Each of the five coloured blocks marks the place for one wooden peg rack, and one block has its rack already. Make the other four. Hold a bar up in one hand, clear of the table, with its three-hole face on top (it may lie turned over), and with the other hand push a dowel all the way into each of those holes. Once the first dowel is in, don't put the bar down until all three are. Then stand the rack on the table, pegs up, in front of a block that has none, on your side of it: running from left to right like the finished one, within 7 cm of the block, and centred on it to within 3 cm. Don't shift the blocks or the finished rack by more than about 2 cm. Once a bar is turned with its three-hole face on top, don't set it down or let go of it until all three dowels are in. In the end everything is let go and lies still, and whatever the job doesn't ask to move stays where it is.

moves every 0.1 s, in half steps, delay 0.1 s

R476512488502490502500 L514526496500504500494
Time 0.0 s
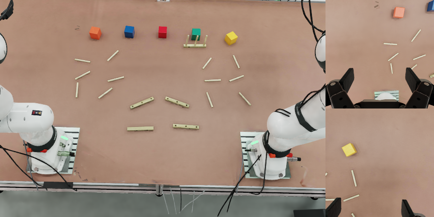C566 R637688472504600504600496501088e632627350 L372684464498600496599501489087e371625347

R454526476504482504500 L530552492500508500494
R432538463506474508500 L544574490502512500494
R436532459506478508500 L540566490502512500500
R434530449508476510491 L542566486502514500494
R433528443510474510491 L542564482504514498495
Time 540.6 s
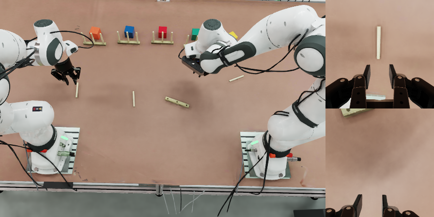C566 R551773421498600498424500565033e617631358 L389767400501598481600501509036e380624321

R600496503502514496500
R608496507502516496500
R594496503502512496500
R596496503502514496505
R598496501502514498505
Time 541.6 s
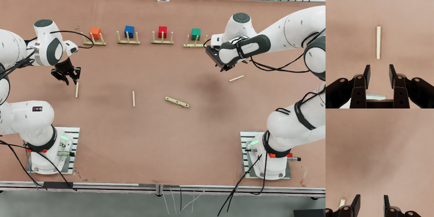C566 R581772430498600499442500582038e623628353 L389767400501598481600501509036e380624321

R588498499500512496500
R590500497500514498500
R588500493500514498500
R588502491500512498500
R580500487500510496500
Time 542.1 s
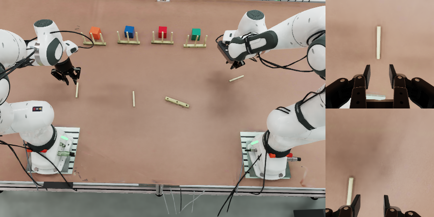C566 R595771435498600500453500588038e626627352 L389767400501598481600501509036e380624321

R564506475500506496500
R550508464500504496500
R540510456
R536510456
R532508458500500498500
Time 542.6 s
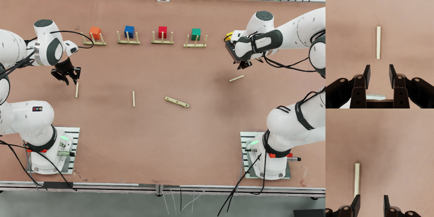C566 R604773434499600500459500591038e627627351 L389767400501598481600501509036e380624321

R532506460
R532506462
R532506462
R530504464500498496500
R524502468
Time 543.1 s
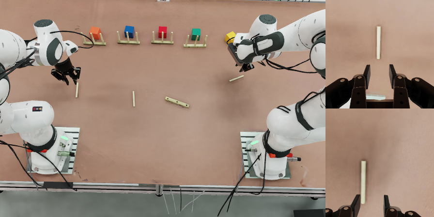C566 R607774432498600500461500592038e628627350 L389767400501598481600501509036e380624321

R520500472
R516498474
R516498474
R516500474
R516500474
R516500474
R516500474
R516500476
R514498478
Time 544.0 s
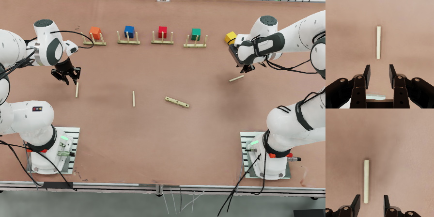C566 R609775430499600500461500592038e628627349 L389767400501598481600501509036e380624321

R510496484
R506496490
R504498494
R502500494
R502500494
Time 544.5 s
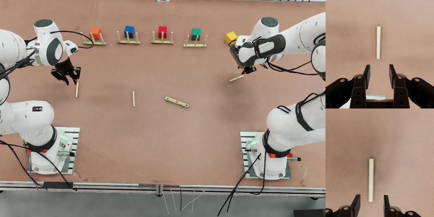C566 R610774429499600500461500592038e628626347 L389767400501598481600501509036e380624321

R502500494
R502500494
R502500494
R502500494
R502500494
R502500496
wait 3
